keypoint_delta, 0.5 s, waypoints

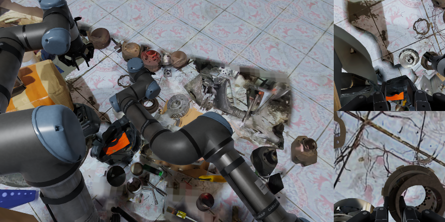R -140 1210 705, 0 100 0, 97 0 -24, 20. L -343 827 645, 1 100 -2, 91 0 42, 38. Camera 1254, 0 89 47, 100 0 0

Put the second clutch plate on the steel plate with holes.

R500508500521501495482500504 L500500500496500498504500502
